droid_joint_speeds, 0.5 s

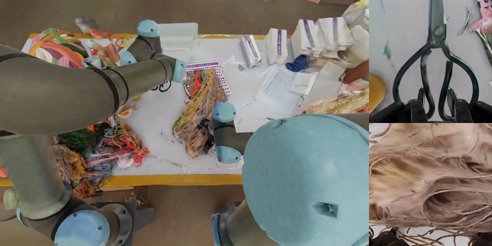R joints 93 -75 143 -158 -90 127, 347 -128 12, 0 0 -100, 83 -55 0, 87. L joints 66 -59 94 -125 -90 164, 637 138 100, 0 0 -100, -14 -99 0, 36. Camera 78 7 813, 42 0 -91, 0 -100 0

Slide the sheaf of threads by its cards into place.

[0.36, 0.17, -0.30, 0.13, 0.01, 0.78, 0.00, 0.09, 0.39, -0.43, 0.04, 0.00, 0.09, 1.00]
